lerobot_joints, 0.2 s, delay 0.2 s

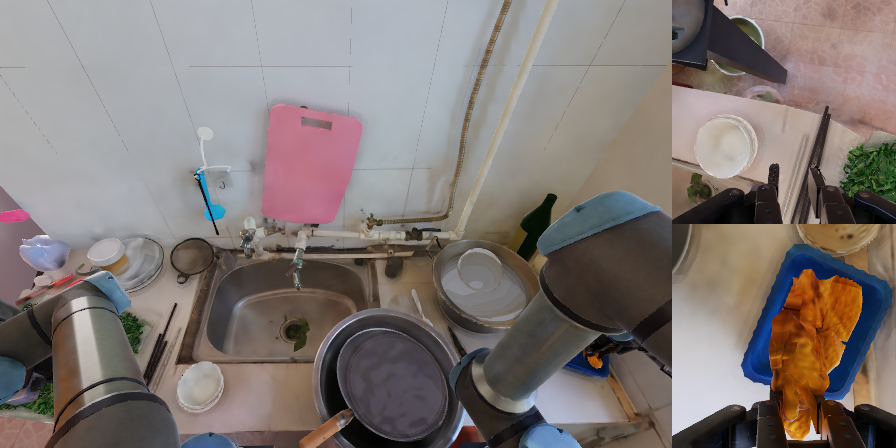R joints 22 -87 135 -138 -90 -242, 265 -593 116, 0 0 -100, -9 -100 0, 25. L joints 132 -105 128 -107 -100 35, 175 568 232, 2 -19 -98, -16 97 -19, 27. Camera -108 74 982, 70 -1 -72, -1 -100 0
{"right_j1.pos": 21.6, "right_j2.pos": -87.2, "right_j3.pos": 135.0, "right_j4.pos": -138.0, "right_j5.pos": -90.0, "right_j6.pos": -242.3, "right_grip.pos": 29, "left_j1.pos": 132.3, "left_j2.pos": -105.0, "left_j3.pos": 128.4, "left_j4.pos": -107.3, "left_j5.pos": -99.8, "left_j6.pos": 34.6, "left_grip.pos": 31}

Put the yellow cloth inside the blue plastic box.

{"right_j1.pos": 21.5, "right_j2.pos": -80.3, "right_j3.pos": 137.5, "right_j4.pos": -147.3, "right_j5.pos": -90.0, "right_j6.pos": -242.5, "right_grip.pos": 0, "left_j1.pos": 132.3, "left_j2.pos": -105.0, "left_j3.pos": 128.4, "left_j4.pos": -107.3, "left_j5.pos": -99.8, "left_j6.pos": 34.6, "left_grip.pos": 30}
